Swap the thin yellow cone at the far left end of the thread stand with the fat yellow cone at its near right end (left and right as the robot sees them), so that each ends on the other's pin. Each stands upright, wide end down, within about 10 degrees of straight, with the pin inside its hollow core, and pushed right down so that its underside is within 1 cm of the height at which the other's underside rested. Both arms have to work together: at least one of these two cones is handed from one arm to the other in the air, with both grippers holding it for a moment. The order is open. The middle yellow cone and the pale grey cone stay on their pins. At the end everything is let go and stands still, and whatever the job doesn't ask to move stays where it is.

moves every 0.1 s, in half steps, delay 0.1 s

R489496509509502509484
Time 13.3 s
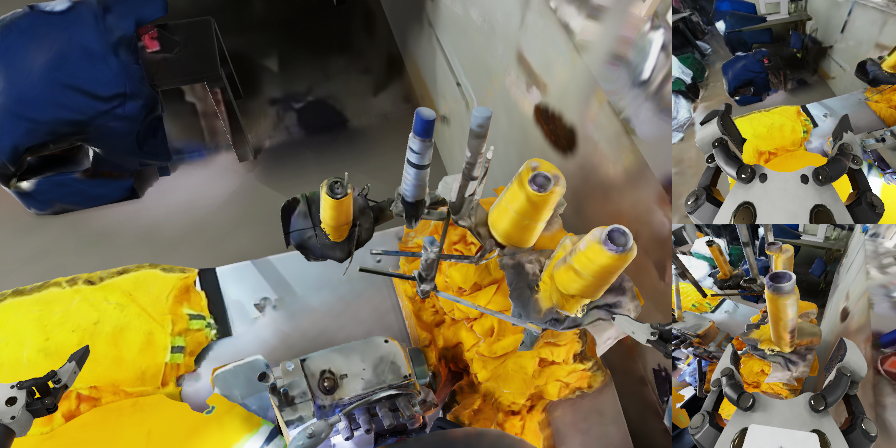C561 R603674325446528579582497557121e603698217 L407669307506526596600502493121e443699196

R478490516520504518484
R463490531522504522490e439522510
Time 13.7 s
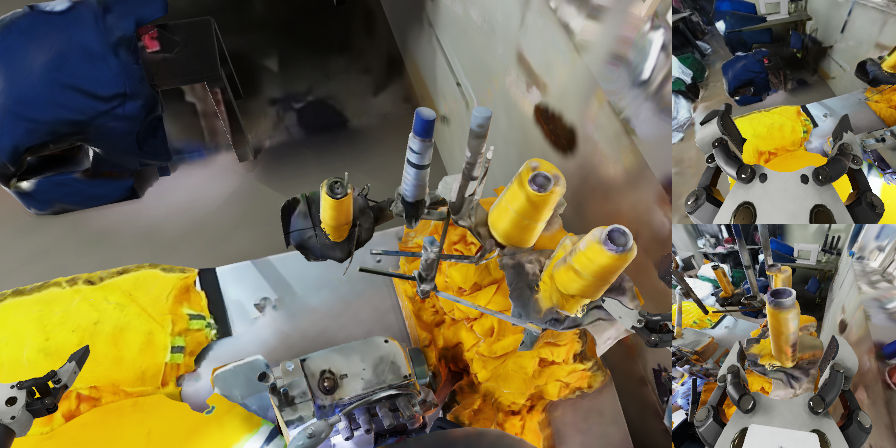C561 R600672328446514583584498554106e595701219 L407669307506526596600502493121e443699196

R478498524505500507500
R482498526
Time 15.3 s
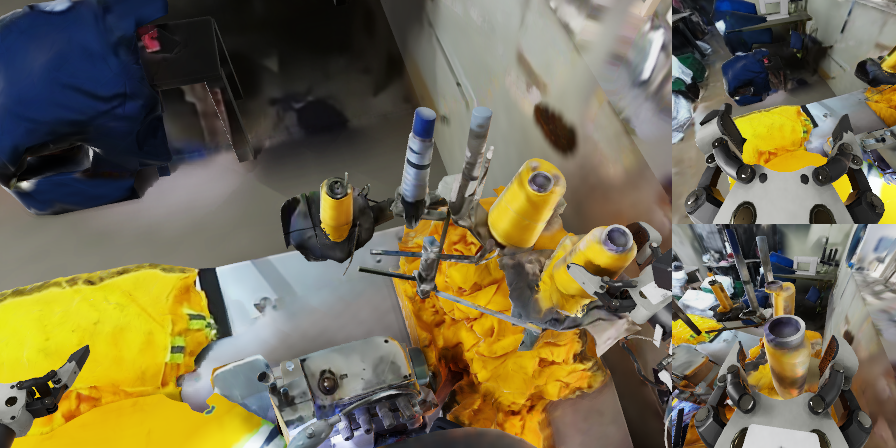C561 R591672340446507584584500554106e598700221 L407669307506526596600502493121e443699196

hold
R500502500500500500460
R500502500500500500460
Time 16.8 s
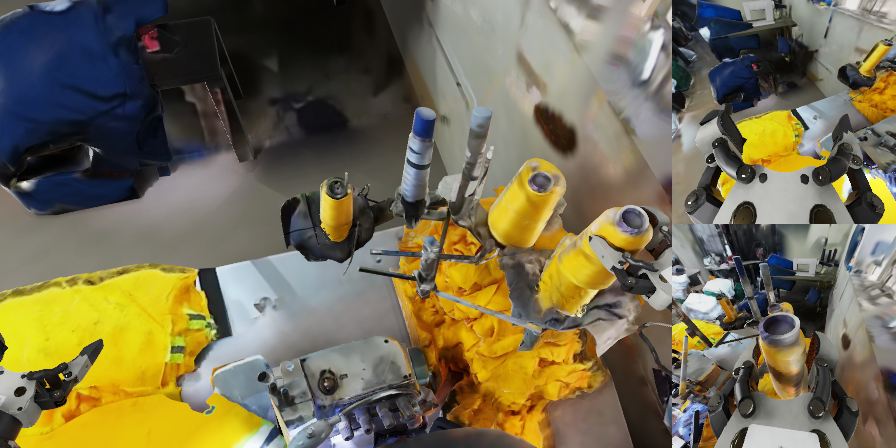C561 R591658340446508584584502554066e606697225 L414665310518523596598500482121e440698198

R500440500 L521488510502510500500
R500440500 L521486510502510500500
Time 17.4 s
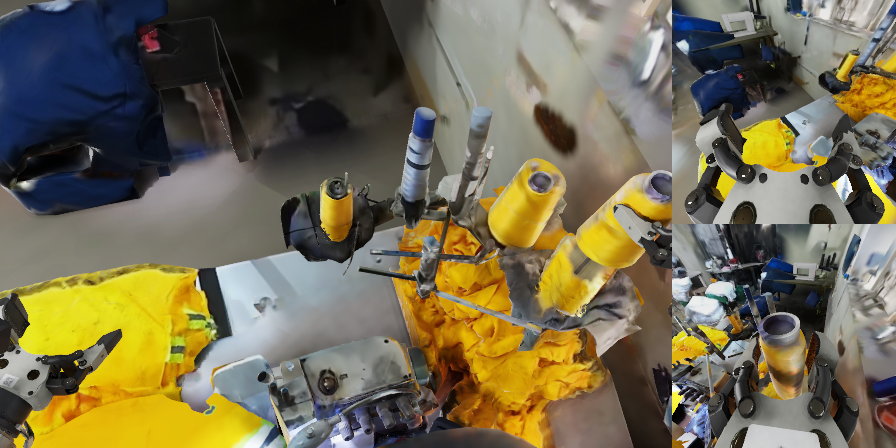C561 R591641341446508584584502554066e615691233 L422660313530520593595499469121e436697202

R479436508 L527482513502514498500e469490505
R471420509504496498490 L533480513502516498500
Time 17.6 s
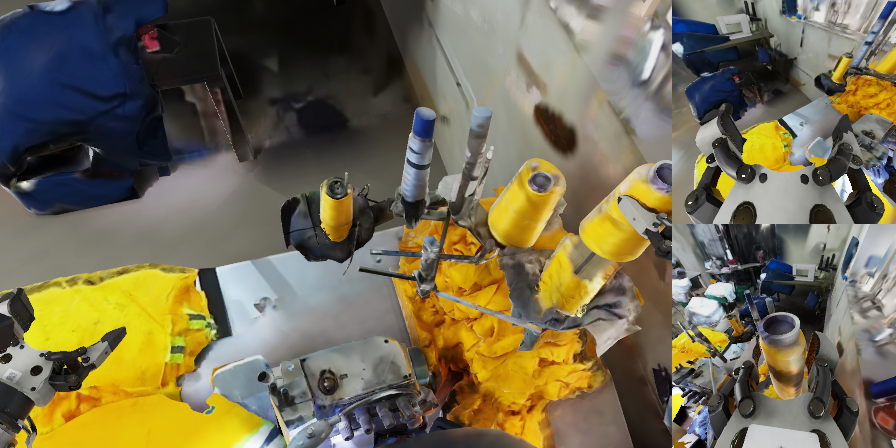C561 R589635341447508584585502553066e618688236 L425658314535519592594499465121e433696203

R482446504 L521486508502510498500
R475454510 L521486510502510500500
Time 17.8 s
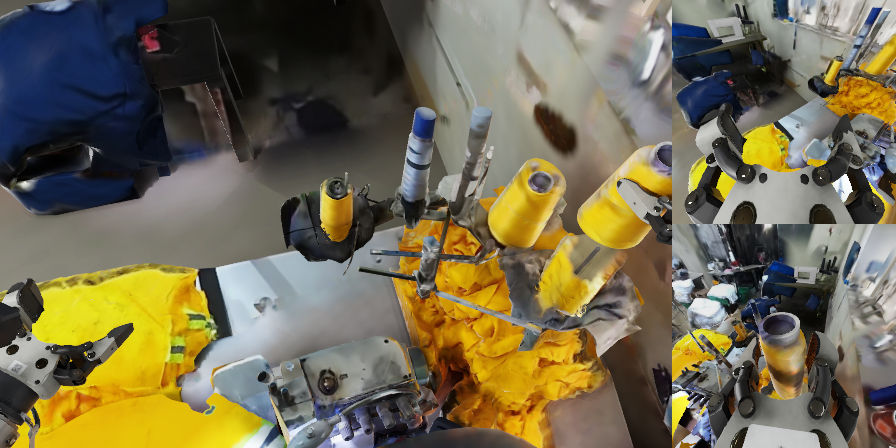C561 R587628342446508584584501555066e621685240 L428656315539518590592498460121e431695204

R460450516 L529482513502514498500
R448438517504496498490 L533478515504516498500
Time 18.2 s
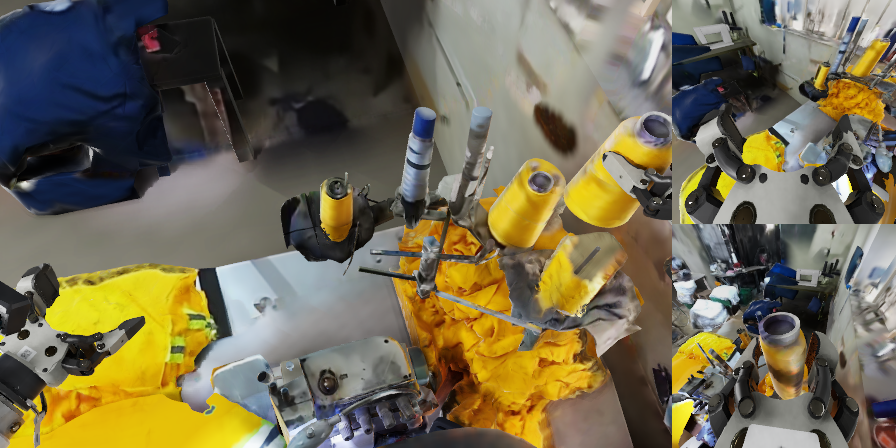C561 R579620345444508583583501556066e625678247 L433653317547515587588498452121e428694207

R451460514502498500490 L529482511502514498500
R437454512504496498490 L533478513504516498500
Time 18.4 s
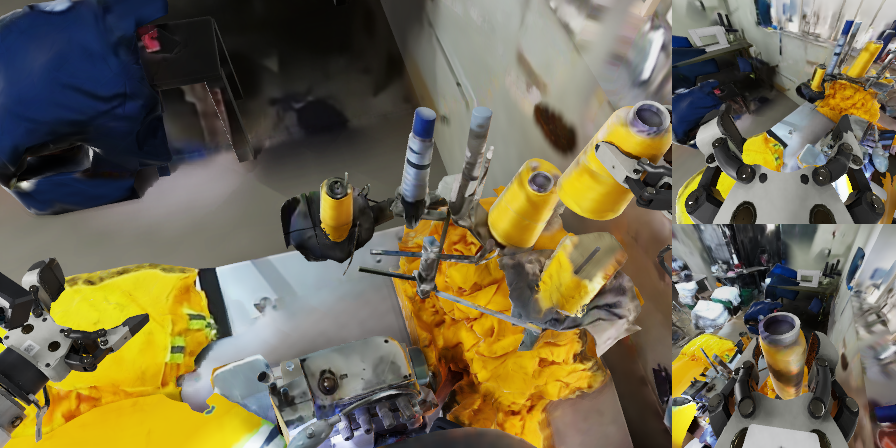C561 R575617346444508583583501556066e626675250 L435652318551514585586497449121e426693208

R459466506 L521486510502510500500
R455474504502496498490 L521486510502510498500
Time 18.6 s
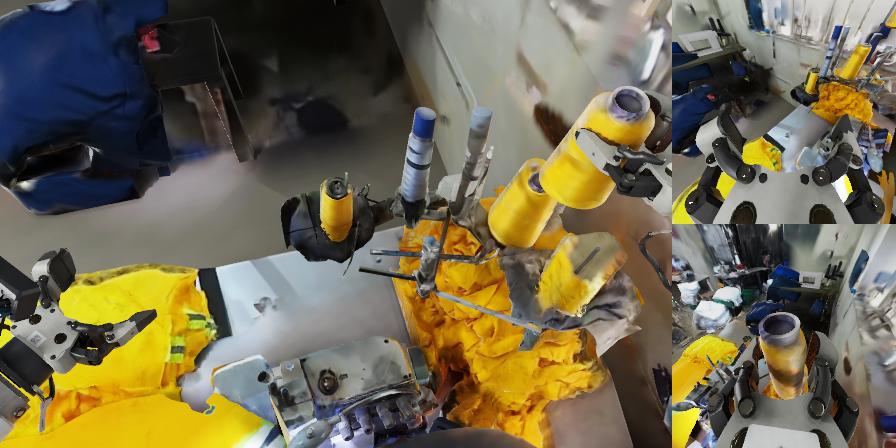C561 R570614348443508582582501557066e628671253 L438650319555513582583498445121e425692210

R441476507 L527482511502514498500
R429474508502496500490 L533478513504516498500
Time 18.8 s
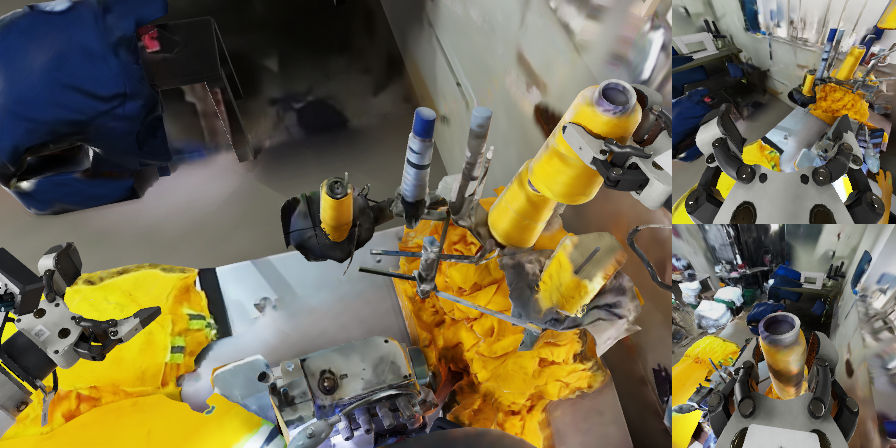C561 R565612349443508581582501558066e628668255 L441648320558512580581497441121e424691212

R451478504 L521486510502510498500
R452484502504496498490 L521486510502510498500e483488512
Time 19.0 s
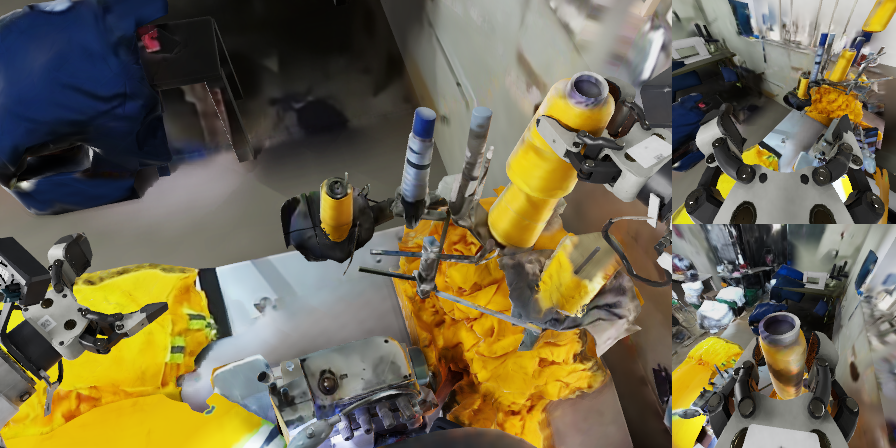C561 R559611349442508581581501559066e628665259 L444646321562511577578498438121e423690215

R440488502 L527482513502514498500e480484518
R424490501502494500490 L533478513504516498500
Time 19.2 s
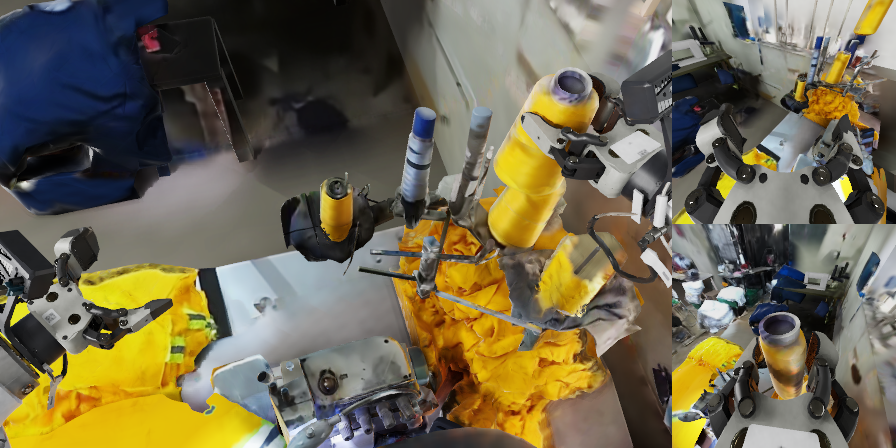C561 R554611350441508581581500559066e627664261 L446645322565510575575497434121e422689216

R446488497504494502490 L523486508502510498500
R450488499 L523486510502510498500
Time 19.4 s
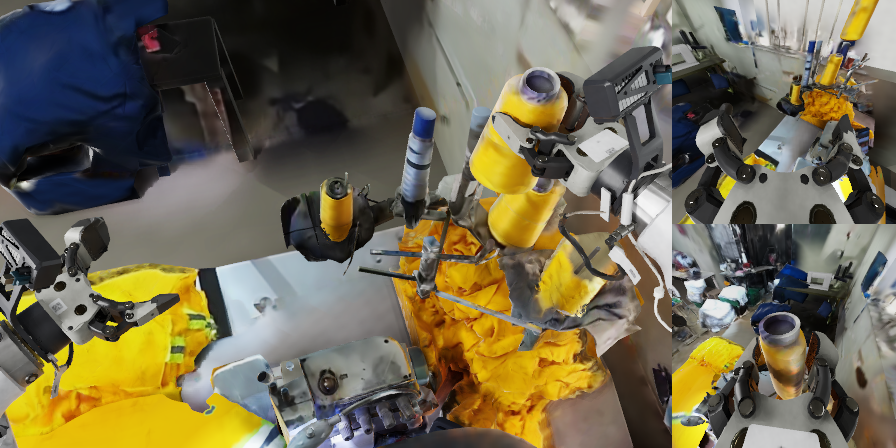C561 R547611350440509579580500560066e625663265 L449643323569508572572498431121e421687219

R438490502502496500490 L529482513502514498500
R420490497502492500490 L533476513504516498500
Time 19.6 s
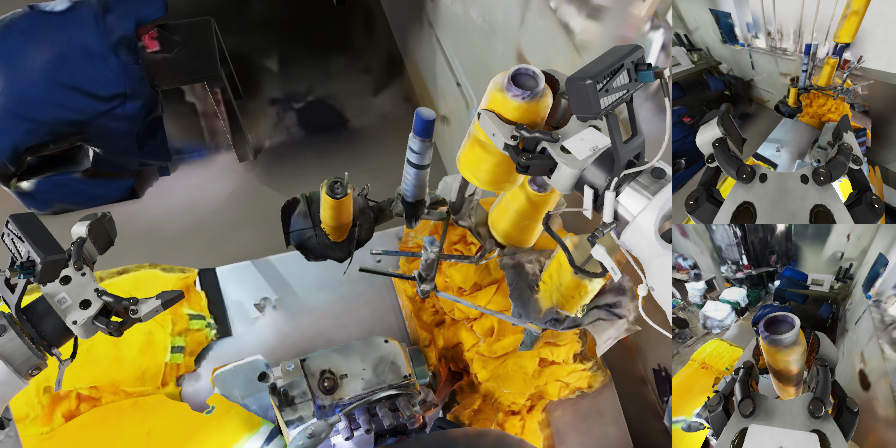C561 R542611351440508579580500561066e623663268 L451642324572507569569498428121e420686221

R450488499 L521484508502510498500
R448490499 L521486510502510498500
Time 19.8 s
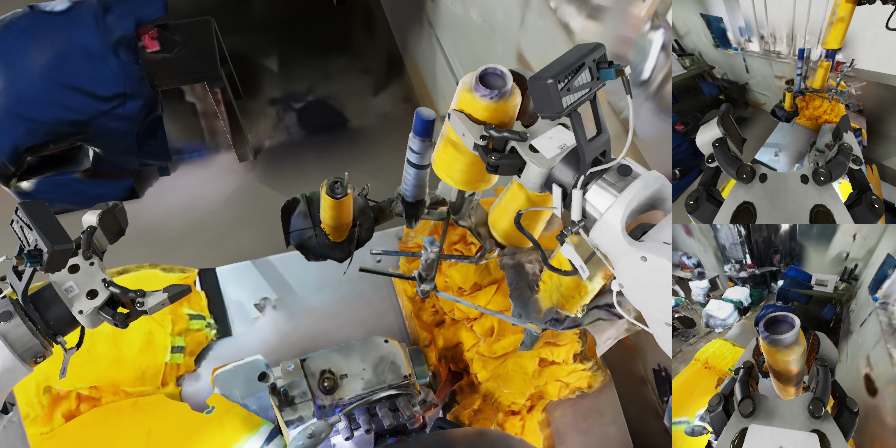C561 R535611351438508578578500562066e619663271 L454640325575506566566498425121e420685224

R438492502502496502490 L529482513502514498500e490480523
R420492499502492500490 L535478513504516498500e489476529
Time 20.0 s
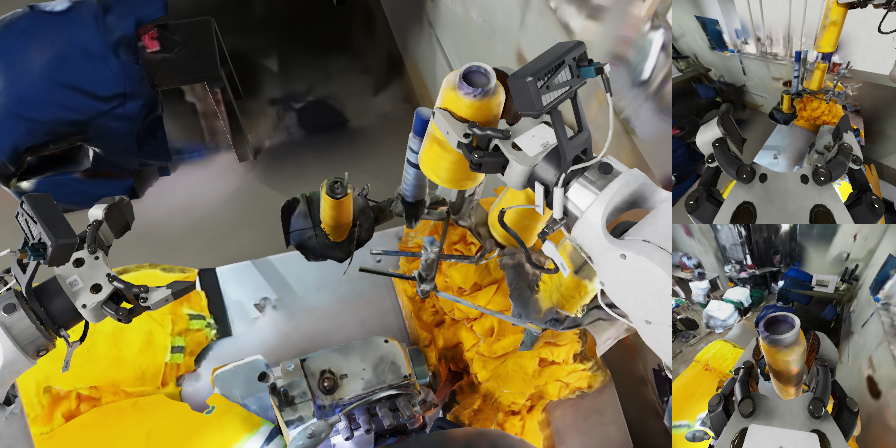C561 R531611352438508578578500562066e616663274 L456638326578505563563498422121e420683226

R448490499 L521486508502510500500
R448488499 L521486510502510498500
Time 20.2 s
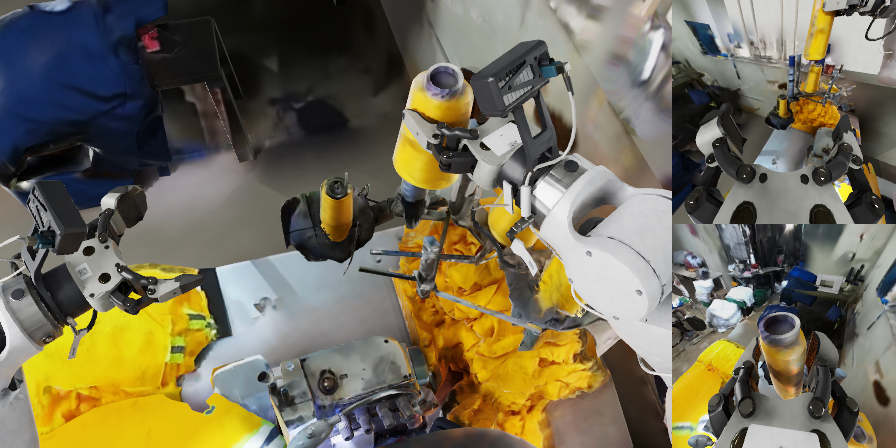C561 R524611352436508576577500564066e612663278 L459636327581504559559499419121e419681229

R438490502502496502490 L529482513502514498500
R420494499502492502490 L537478515502516496500
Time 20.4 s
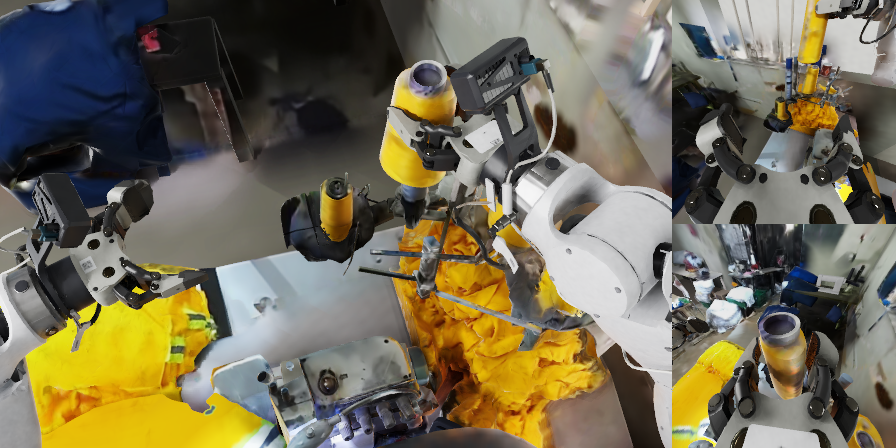C561 R519611352436508576577500564066e608662280 L462635328583503555556499417121e419680231

R448492499 L523484510502510498500
R448490493 L527490513502506500500
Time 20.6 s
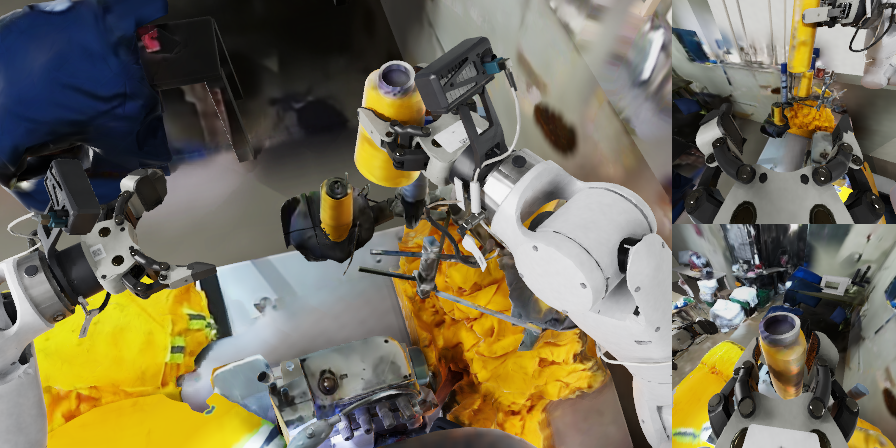C561 R512611352434508575575500566066e604662283 L465633330586501551551499414121e420678234

R438490492 L537490517502508500500
R421494487500494500490 L547486518502510498500
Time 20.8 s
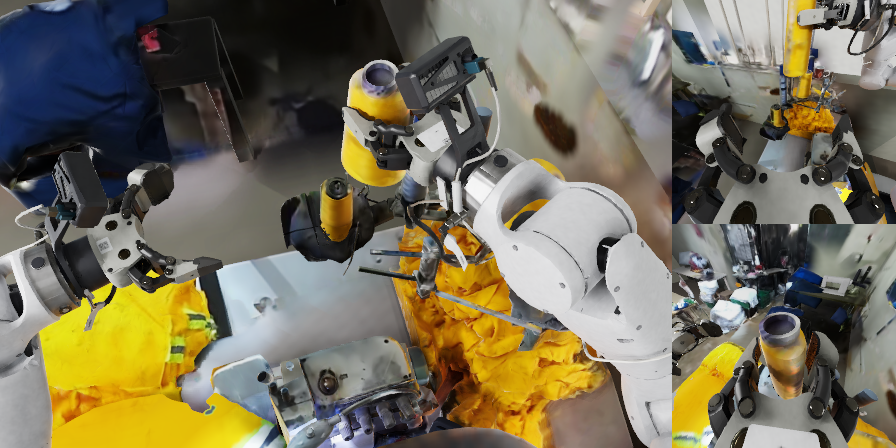C561 R507611352435507575575500566066e600662284 L467632331587501550550500413121e421677236

R447494489 L529490513502506498500e503488516
R451494483 L529494513e503492510
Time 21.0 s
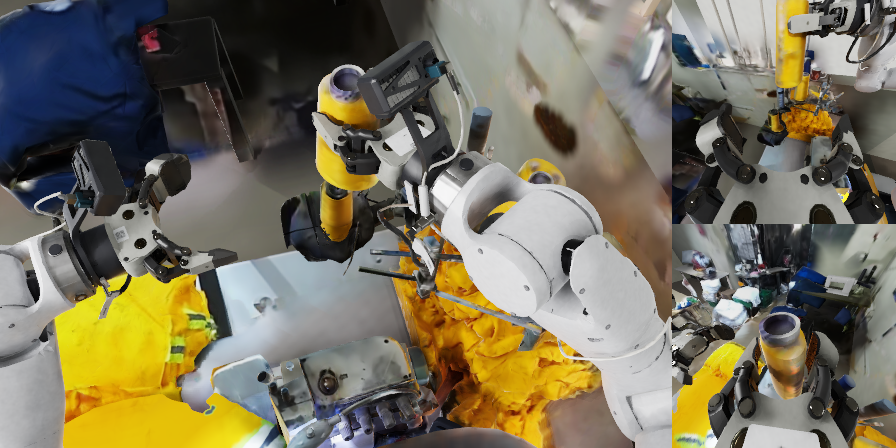C561 R500611351433508574574500567066e595662286 L472631333588500547547500412121e422676239

R442496477 L534500519
R429498469 L542498520
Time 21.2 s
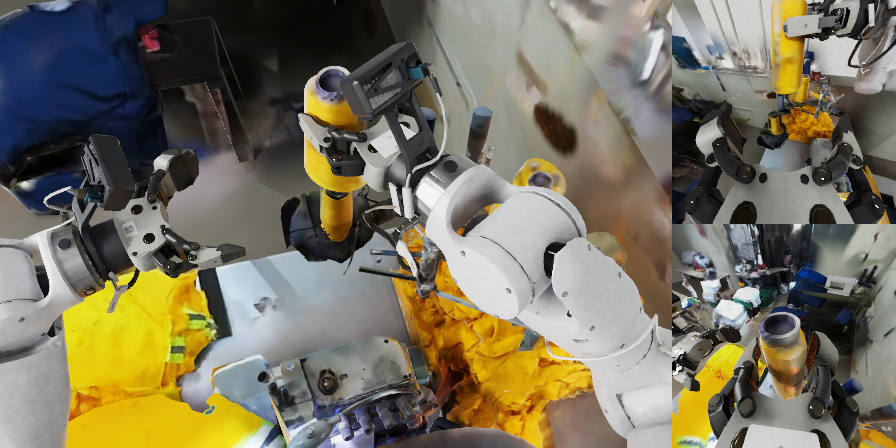C561 R496612350433508574574500567066e592661288 L474631334588500547547500412121e423676240

R450496477 L531498513
R462496478 L525498510
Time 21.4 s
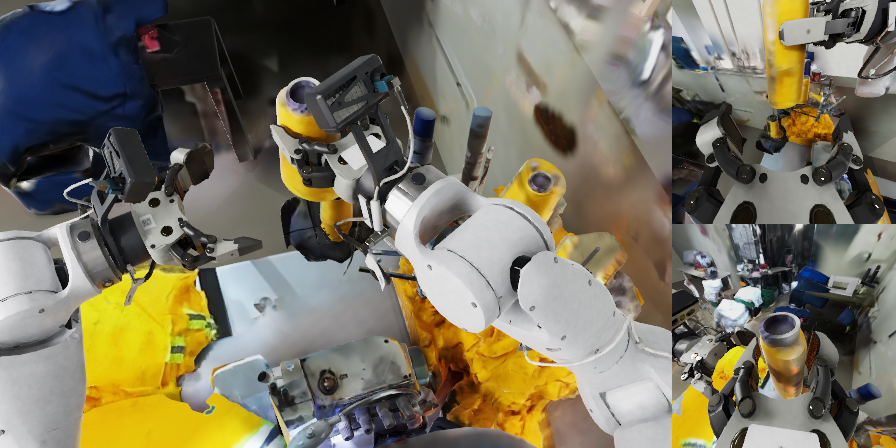C561 R489612348433508574574500567066e588661289 L478631336589500547547500411121e425675242

R466496481 L523498512
R466494479 L523498512
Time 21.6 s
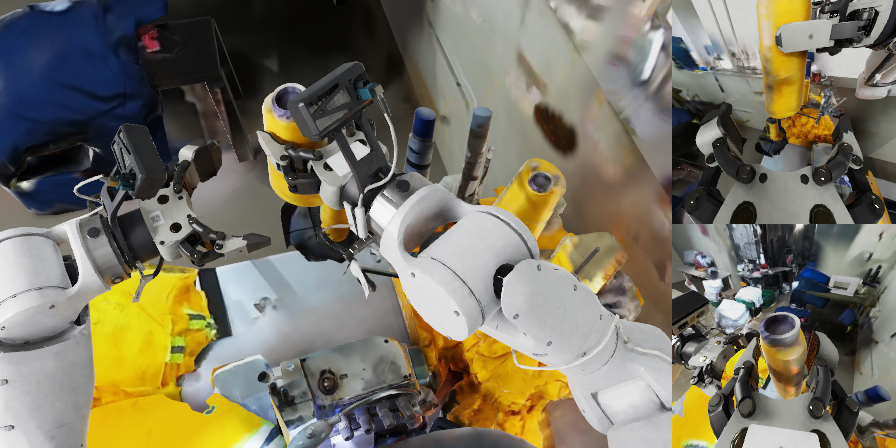C561 R486613346433508574574500567066e586661289 L480631337588500547547500412121e426675243

R471494483 L517498510e495492506
R477494486e478504502 L515498507e490492501
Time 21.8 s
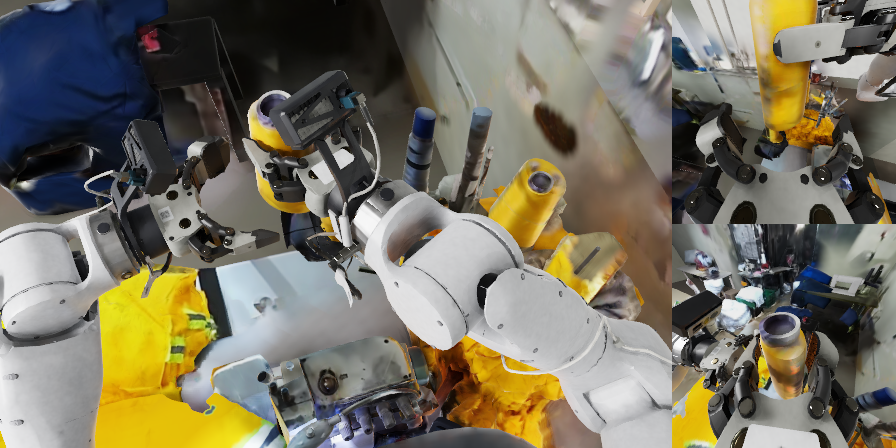C561 R483613344433508574574500567066e583661290 L482631338589500546546500411121e427675244

R483494488e480504500 L510502505
R485496491 L510500505
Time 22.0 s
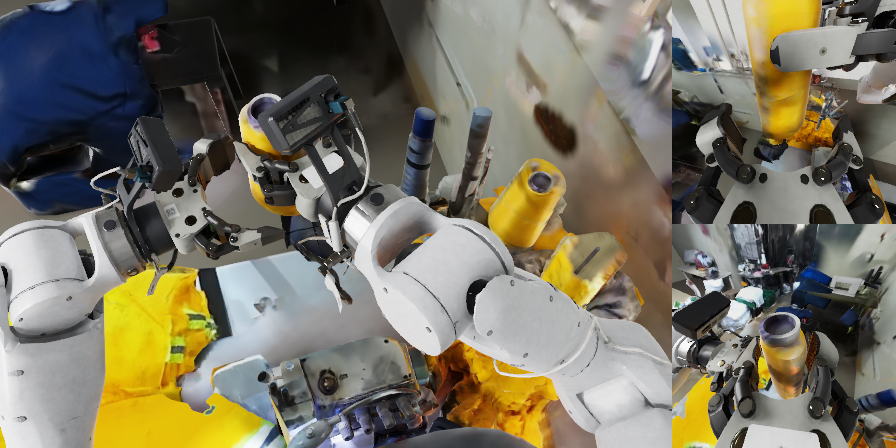C561 R481613343433508574574500567066e581661290 L484631339589500546546500411121e426674244

R487496493 L508500505
R487496493 L510498505
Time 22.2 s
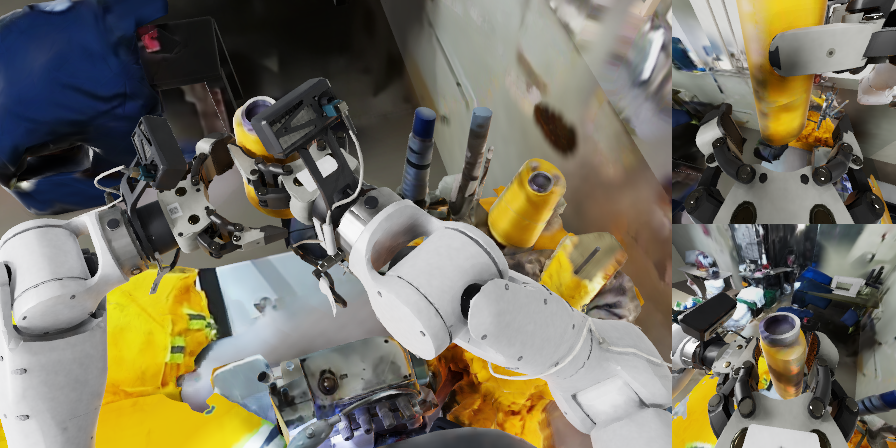C561 R480613343433508574574500567066e580661290 L484631339589500546546500411121e426674244

R487494491 L510498505
R491492493 L508498503e490492501
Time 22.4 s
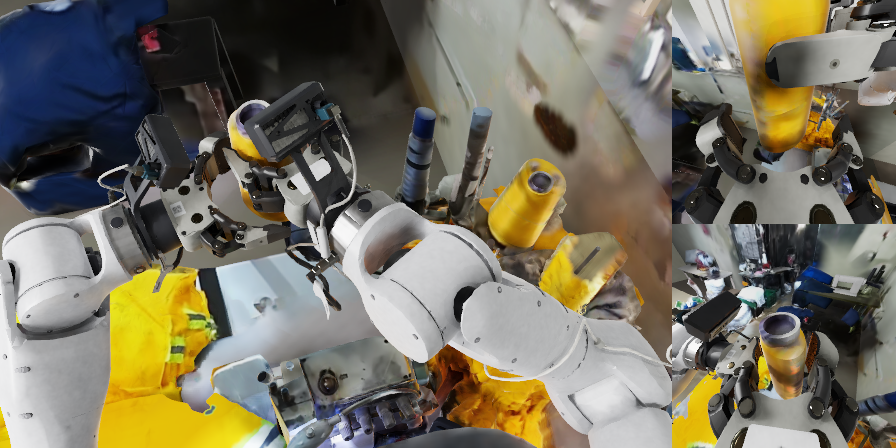C561 R479614342433508574574500568066e579661290 L485631340589500546546500411121e427674245

R494492495 L504500502e488494499
R498492498 L500502500
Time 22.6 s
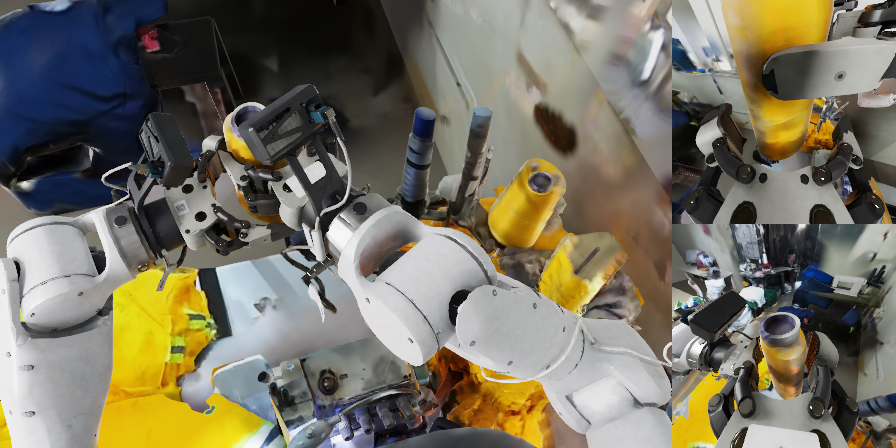C561 R478614341433508573574500568066e578661290 L486631340589500546546500411121e426674245

R500492498
R500492498
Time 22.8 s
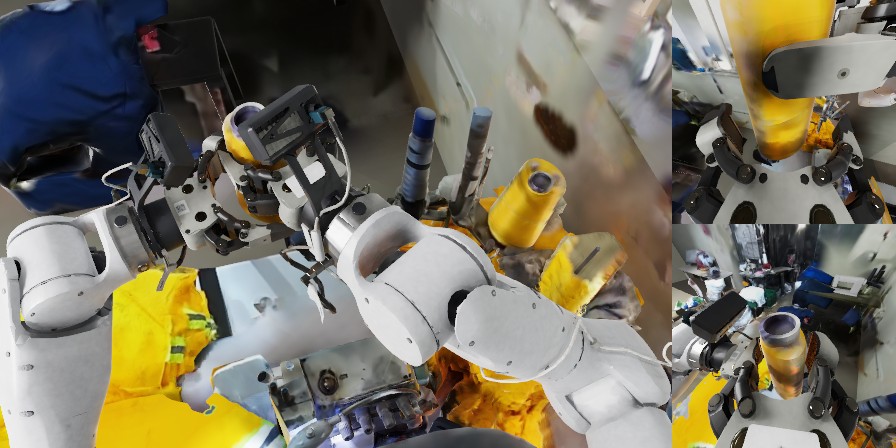C561 R478614341433508573574500568066e578661290 L486631340589500546546500411121e426673245

R500494498
R500494500
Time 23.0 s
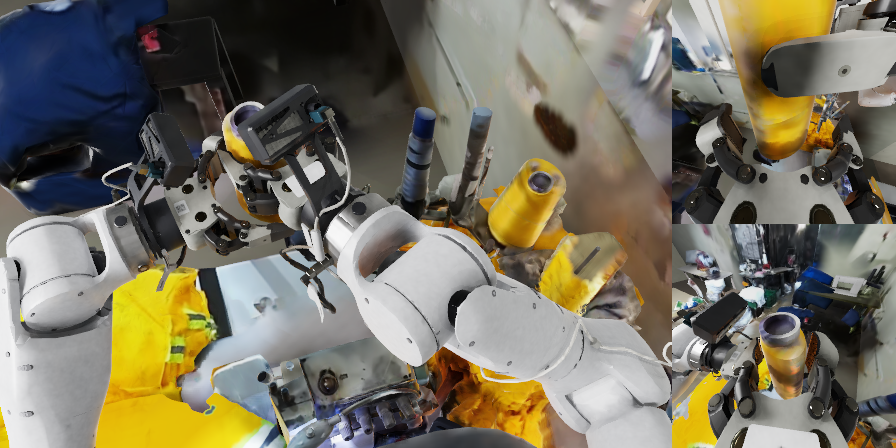C561 R478613341433508573574500568066e578661290 L486631340589500546546500411121e426673245

hold
hold
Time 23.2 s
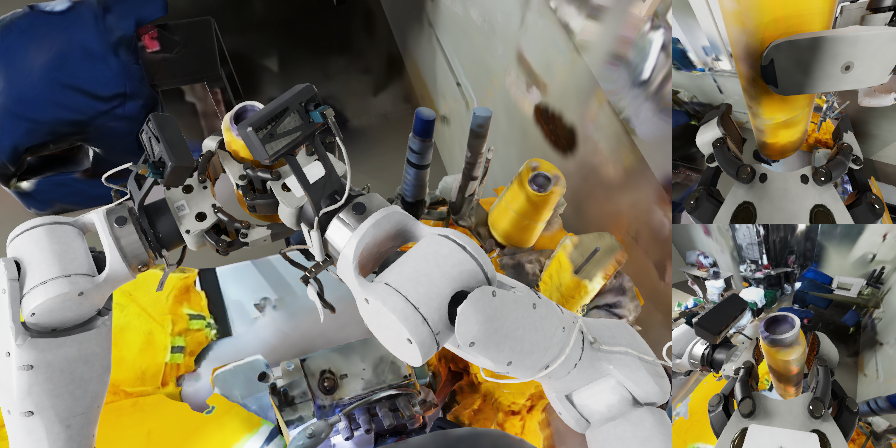C561 R478613341433508573574500568066e578661290 L486631340589500546546500411121e426673245

hold
hold
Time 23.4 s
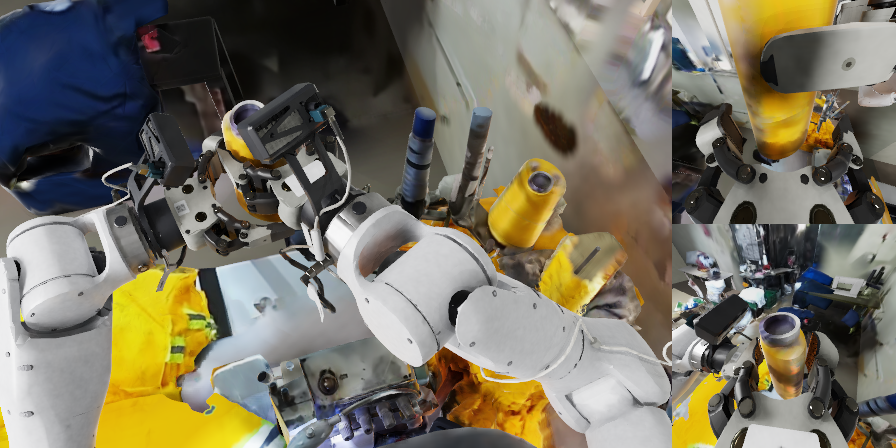C561 R478613341433507573574500568066e578661290 L486631340589500546546500411121e426673245

L500500500500500500460
L500500500500500500460
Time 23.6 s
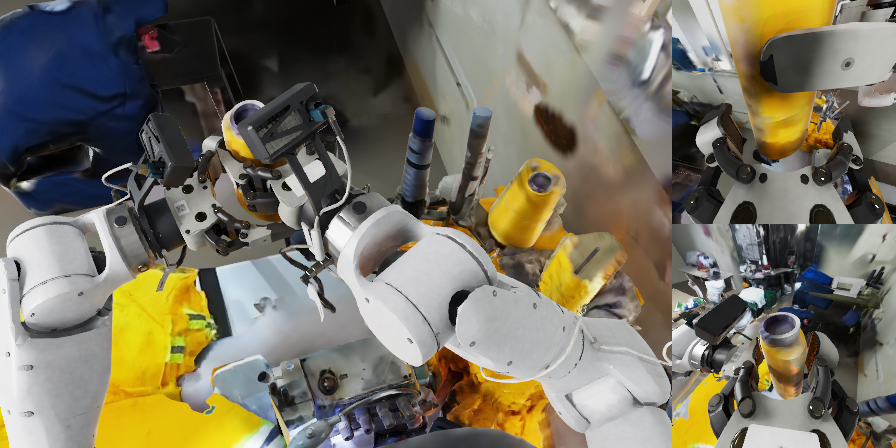C561 R478613341433507574574500568066e578661290 L486631340589500546546500411121e426673245

L500500500500500500460
L500500500500500500460
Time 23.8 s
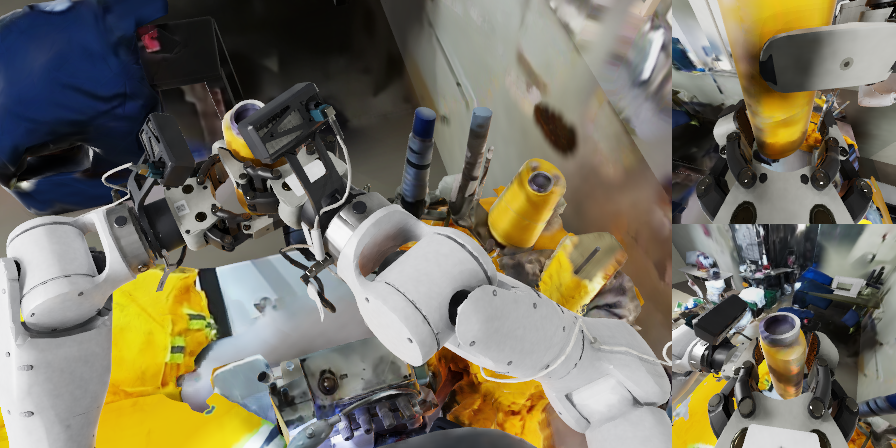C561 R478613341433507574574500568066e578661290 L486631340589500546546500411090e426673245

L502500500500500500460
L502500500500500500460
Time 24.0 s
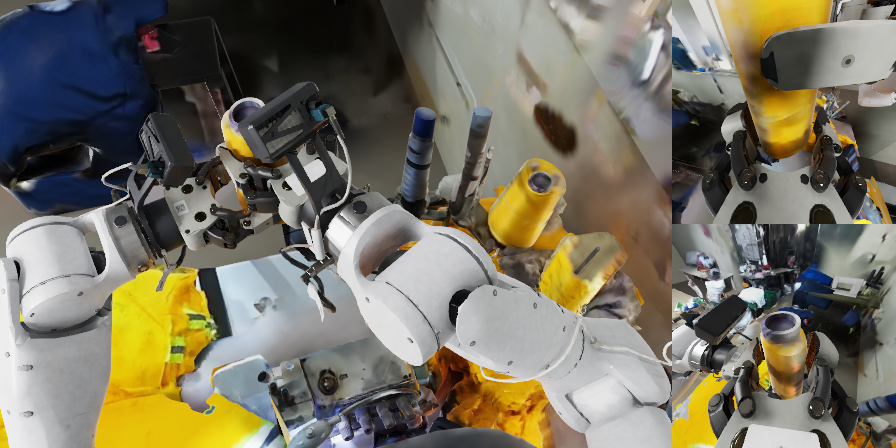C561 R478613341433507574574500567066e578661290 L486631340588500547547500412074e426673245

L502500500500500500460
L502500500500500500460
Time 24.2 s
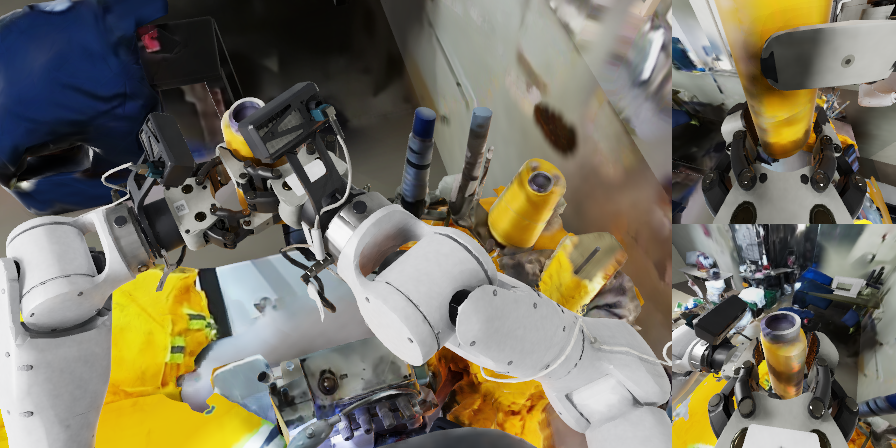C561 R478613341433507574574500567066e578661290 L486631340588500547547500412074e426673245

hold
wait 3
R498502498500500500522
